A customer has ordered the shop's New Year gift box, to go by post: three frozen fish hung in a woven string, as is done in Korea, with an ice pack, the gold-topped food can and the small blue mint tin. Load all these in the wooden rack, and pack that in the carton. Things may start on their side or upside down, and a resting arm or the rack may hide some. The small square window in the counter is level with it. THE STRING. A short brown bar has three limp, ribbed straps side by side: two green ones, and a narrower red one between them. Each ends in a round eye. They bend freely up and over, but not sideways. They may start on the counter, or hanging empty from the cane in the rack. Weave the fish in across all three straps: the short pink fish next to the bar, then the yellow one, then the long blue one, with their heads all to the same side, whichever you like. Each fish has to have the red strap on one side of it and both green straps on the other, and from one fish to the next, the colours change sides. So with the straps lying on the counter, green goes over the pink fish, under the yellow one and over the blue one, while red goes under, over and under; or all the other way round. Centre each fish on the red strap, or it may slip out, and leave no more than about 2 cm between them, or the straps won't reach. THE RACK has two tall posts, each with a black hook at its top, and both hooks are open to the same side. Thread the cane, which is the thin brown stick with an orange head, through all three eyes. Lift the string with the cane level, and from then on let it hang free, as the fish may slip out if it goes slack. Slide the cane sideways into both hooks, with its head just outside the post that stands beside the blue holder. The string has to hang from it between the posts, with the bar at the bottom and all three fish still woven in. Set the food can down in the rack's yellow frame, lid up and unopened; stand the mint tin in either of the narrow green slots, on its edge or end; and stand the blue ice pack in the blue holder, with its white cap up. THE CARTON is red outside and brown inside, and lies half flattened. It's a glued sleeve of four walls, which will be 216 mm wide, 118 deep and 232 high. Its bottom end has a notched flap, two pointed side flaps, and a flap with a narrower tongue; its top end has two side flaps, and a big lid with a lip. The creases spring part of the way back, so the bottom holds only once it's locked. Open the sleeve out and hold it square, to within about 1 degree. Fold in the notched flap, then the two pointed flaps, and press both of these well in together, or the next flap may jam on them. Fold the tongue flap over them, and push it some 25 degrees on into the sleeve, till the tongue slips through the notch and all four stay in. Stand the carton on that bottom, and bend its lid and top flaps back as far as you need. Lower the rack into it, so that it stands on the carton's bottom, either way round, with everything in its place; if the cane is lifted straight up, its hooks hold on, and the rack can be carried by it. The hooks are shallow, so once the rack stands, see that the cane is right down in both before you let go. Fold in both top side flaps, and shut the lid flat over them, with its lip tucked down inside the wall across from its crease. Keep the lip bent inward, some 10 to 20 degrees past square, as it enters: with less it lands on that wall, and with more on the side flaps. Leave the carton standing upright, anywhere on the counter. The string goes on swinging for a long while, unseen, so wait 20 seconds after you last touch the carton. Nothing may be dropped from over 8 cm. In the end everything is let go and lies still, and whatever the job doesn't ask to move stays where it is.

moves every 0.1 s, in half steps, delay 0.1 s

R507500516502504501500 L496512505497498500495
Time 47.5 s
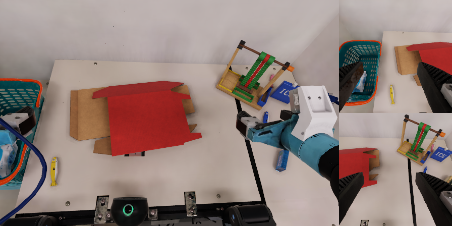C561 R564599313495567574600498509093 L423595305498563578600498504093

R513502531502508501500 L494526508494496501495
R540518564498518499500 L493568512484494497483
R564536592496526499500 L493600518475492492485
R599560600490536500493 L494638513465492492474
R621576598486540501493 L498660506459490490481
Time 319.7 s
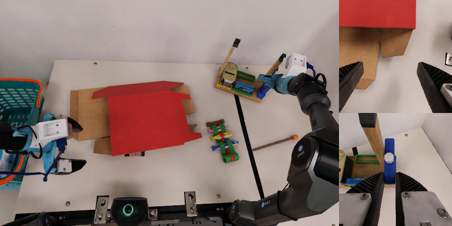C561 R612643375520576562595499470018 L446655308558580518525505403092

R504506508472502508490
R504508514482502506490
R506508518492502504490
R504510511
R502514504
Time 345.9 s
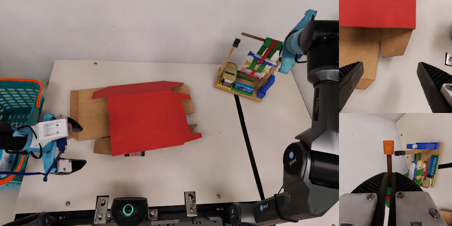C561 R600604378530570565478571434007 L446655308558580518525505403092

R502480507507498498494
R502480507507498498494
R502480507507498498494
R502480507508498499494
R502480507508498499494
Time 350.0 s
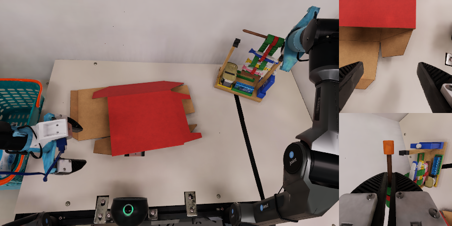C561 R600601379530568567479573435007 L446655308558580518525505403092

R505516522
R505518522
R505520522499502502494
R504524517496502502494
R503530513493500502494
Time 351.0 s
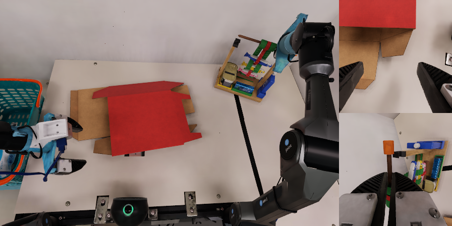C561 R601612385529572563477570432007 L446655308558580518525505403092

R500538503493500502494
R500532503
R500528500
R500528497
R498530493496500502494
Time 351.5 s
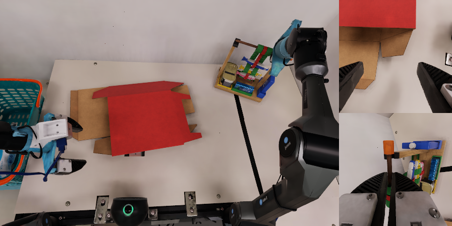C561 R602618385528573562476568431007 L446655308558580518525505403092

R499528492494500501494
R498526490492500501494
R499526492492500501494
R499526492492500501494
R499526492492500501494
R499526492492500501494
R499526492492500501494
R499524492492500501494
R498524493492500501494
R498522493493500499494
R498522493493500499494
R498524493492500501494
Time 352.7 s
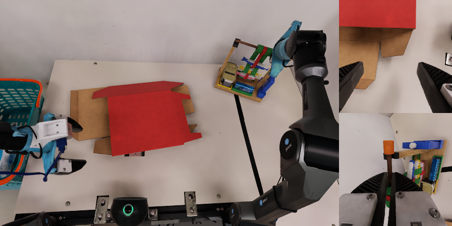C561 R602618385528572563476569432007 L446655308558580518525505403092

R498522493492500501494
R498522493492500501494
R498522493492500501494
R498522493492500501494
R498522493492500501494
R498522493492500501494
R498520493493500499494
R498520493494500501494
R501520493494500501494
R501518493494500501494
R499518494494500501494
R499520494494500501494
R499520494494500501494
R499520494493500502494
R499518494493500502494
R499518494494500501494
R499518494494500501494
R498518493493500502494
R499520494493500502494
R499518494494500501494
R498518493494500501494
R499520494494500501494
R499520494493500502494
R499520494493500502494
R499518494494500501494
R499518494494500501494
R499518494494500501494
R499520494493500502494
R499520494493500502494
R499518494494500501494
R499518494494500501494
R499518494494500501494
R499518494494500501494
R499518494494500501494
R499518494494500501494
R499518494494500501494
R499518494494500501494
R499516494494500501494
R499516494494500501494
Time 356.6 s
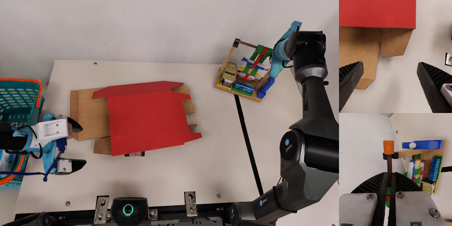C561 R601618385528572563476569432007 L446655308558580518525505403092

R500514497493498499494
R500492503
R500452513514498496494
R499438517519498495494
R500438518519498495494
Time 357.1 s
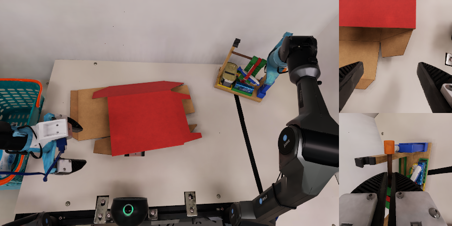C561 R601629382527580554474560424007 L446655308558580518525505403092

R502438517521498497494
R502438517521498497494
R500436518521498497494
R501432521521498497494
R501430521521498497494
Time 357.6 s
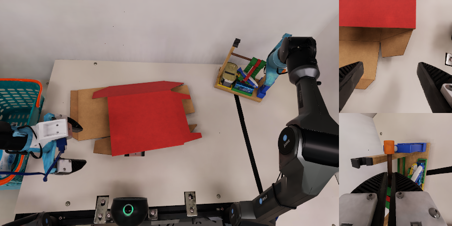C561 R601630381527580553474559423007 L446655308558580518525505403092

R501430521522498495494
R499430520521498497494
R500430518521498497494
R502426517521498497494
R500424516519498495494
R499418514519498495494
R497414516521498497494
R499410517521498497494
R499408517521498497494
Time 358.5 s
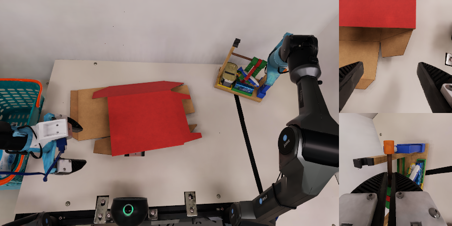C561 R602629381528581552474558423007 L446655308558580518525505403092

R499410517521498497494
R497412516521498497494
R497414516523498498494
R496414517523496498494
R498410519524496496494
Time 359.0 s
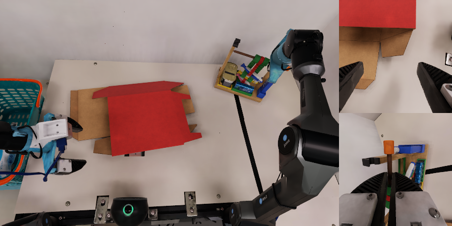C561 R602625380528581551474558423007 L446655308558580518525505403092

R496406520524496496494
R496406520524498496494
R496408520524498496494
R498412522525498498494
R499416520527496496494
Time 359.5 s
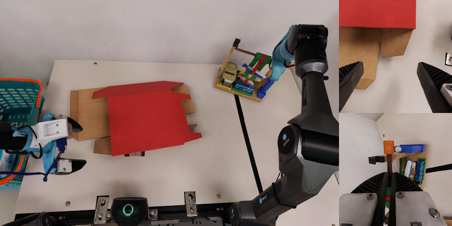C561 R601622380528581551474557422007 L446655308558580518525505403092

R498420522527496496494
R498422522525496495494
R498422522527498496494
R498422522527498496494
R498422522527498496494
R499422520527498496494
R499422520527498496494
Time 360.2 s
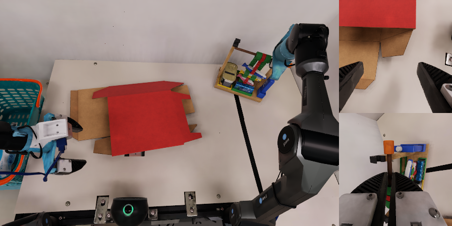C561 R601621380527581552474558423007 L446655308558580518525505403092

R499428517524498496494
R499430514521498497494
R499432514520498498494
R500434513520498498494
R498440512518498497494
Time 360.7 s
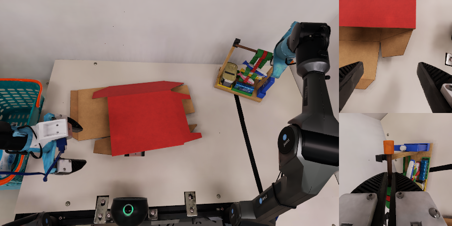C561 R601619382528579554475560424007 L446655308558580518525505403092

R497444510517498498494
R498444509517498498494
R500444510518498497494
R500444510517498496494
R500444510515498497494
R500444510517498498494
R500444510517498496494
R500446510515500497494
R500446510517500498494
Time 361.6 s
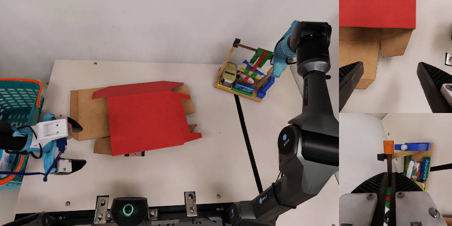C561 R601618382527579554475560424007 L446655308558580518525505403092

R501446508517500498494
R501448508515500497494
R500448510515500497494
R500448510517500498494
R501448508517500498494
R500448510515500497494
R500448510515500497494
R500448510517500498494
R502446510518500497494
R500500500500500500494
hold
R500490503
R501476506507500498494
R501466508511500499494
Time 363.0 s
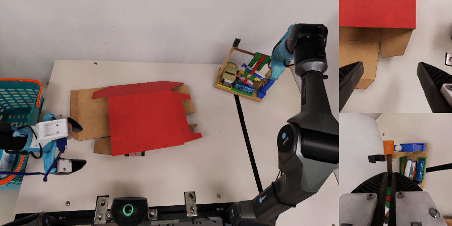C561 R601622381527582551474557422007 L446655308558580518525505403092

R501464508511500499494
R502464507513500497494
R501464508513500497494
R501462508513500497494
R501456511513500497494
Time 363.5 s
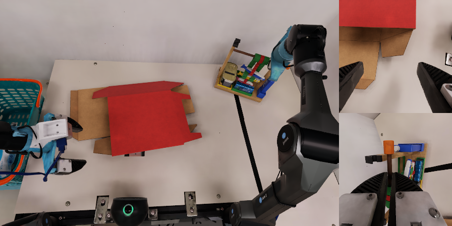C561 R601624380527583550474556421007 L446655308558580518525505403092

R501456511513500497494
R501456511514500499494
R504456511515500497494
R503456513515500497494
R501456511515498497494
R501454511515498497494
R500454513515498497494
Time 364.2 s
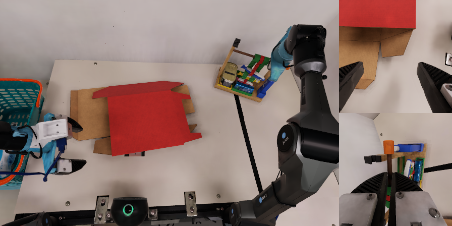C561 R601624380527583549474555421007 L446655308558580518525505403092

R500452513515498497494
R500452513515498497494
R500450510514500499494
R498448509513500497494
R500442510515498497494
R500440513515498497494
R501444514515498497494
R500446513515498497494
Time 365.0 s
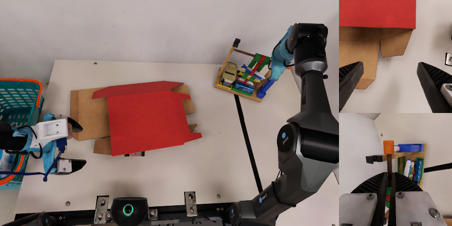C561 R601622380527583549474555421007 L446655308558580518525505403092

R498452512514498499494
R498454512513498497494
R498454512513498497494
R498456512514498499494
R501456511514498499494
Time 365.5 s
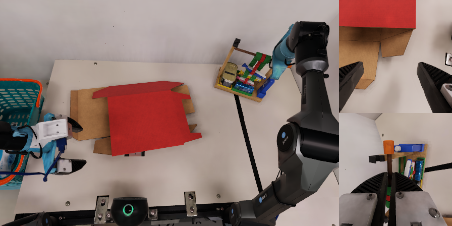C561 R601622380527583549474556421007 L446655308558580518525505403092

R500456513514498499494
R498456512515498497494
R501456511515500497494
R500456513514500499494
R501454511515500497494
R501454511515500497494
R500500500500500500494
hold
R500494503
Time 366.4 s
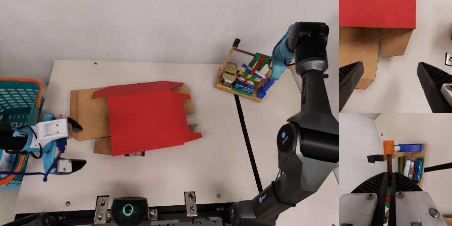C561 R601623380526584548474554420007 L446655308558580518525505403092

R499482504
R501470506510500498494
R502468507510500498494
R502468507510500498494
R502466507510500498494
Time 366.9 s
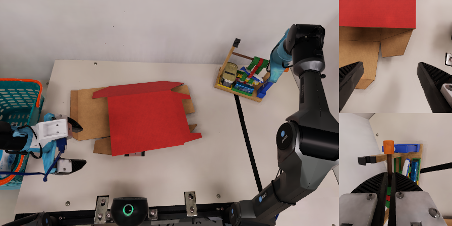C561 R601626379526585546474552419007 L446655308558580518525505403092

R501466508510500498494
R502466507510500498494
R502466507511500499494
R502466510511500499494
R501466508511500499494
R500464510511500499494
R500464510511500499494
R500456513515498497494
R502446517519498495494
R500436518525498495494
R500426518529498493494
R502418517532498493494
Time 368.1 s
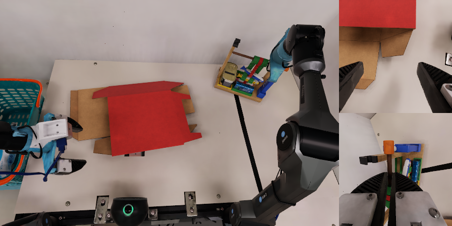C561 R601625379526584547474553419007 L446655308558580518525505403092

R503412515532500493494
R503410515534500494494
R503408515534500494494
R503410513532498493494
R503410513532498493494
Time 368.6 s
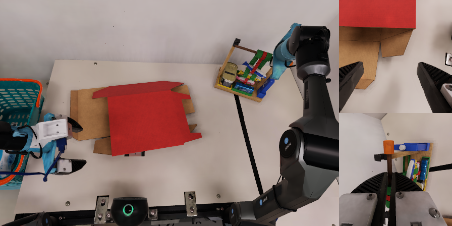C561 R601619381527578556476562426007 L446655308558580518525505403092

R502416510528500495494
R502422507525500495494
R502432507522500495494
R502436507521500497494
R502440507519500495494
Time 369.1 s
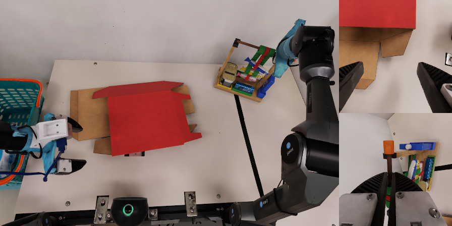C561 R601615381528574561477567429007 L446655308558580518525505403092

R501440508519500495494
R501440508519500495494
R501440508519500495494
R502440507518500497494
R501440508518500497494
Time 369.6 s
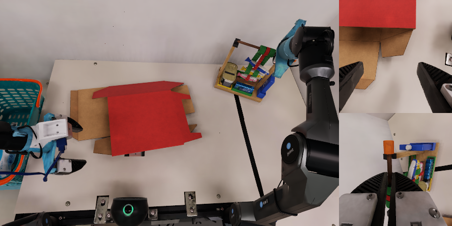C561 R601615381529574561476567429007 L446655308558580518525505403092

R501440508518500497494
R501440508518498497494
R501440508518500497494
R501440508519498495494
R498440509518498497494
R500500500500500500494
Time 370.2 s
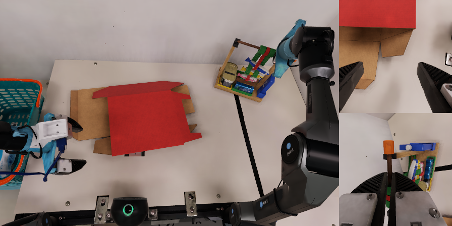C561 R601615381529574561476567429007 L446655308558580518525505403092

hold
R499492502
R501478506507500498494
R501464508511500499494
R501460508513500497494
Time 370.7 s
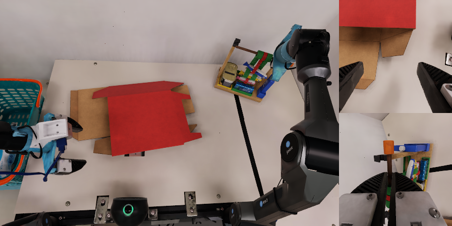C561 R601619380528577557476563426007 L446655308558580518525505403092

R501460508513500497494
R501460508513500497494
R501460508513500497494
R501460508513500497494
R501460508513500497494
R501460508513500497494
R501460508513500497494
R501462508513500497494
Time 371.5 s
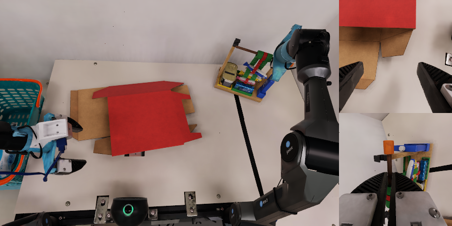C561 R601619380528577557475563426007 L446655308558580518525505403092

R501464508511500499494
R502468507510498498494
R502474504508498499494
R502478504507498498494
R499478504507498498494
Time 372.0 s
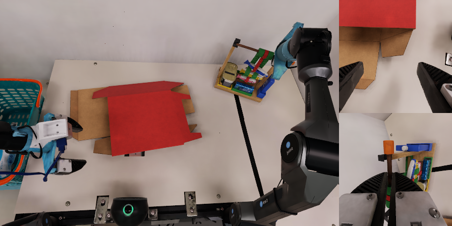C561 R601617380529576558476565428007 L446655308558580518525505403092

R499480504506498499494
R499480504
R499482504
R497482503
R497482503
R499484504
R499484504
R497482503
R497484503
R499484504
R500482503
R499482504
R497484503
R497484503
R497484503
R500484503
R500484503
R497484503
R497484503
R497484503
R499484504
R500484503
R500484503
R497484503
R497484503
R497484503
R497484503
R500484503
R500484503
R497486503
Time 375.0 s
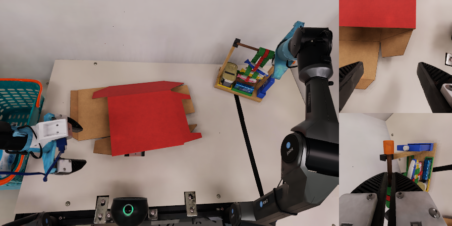C561 R601616380529575559476565428007 L446655308558580518525505403092

R497488503
R499490502
R500490503
R497492503
R497492503
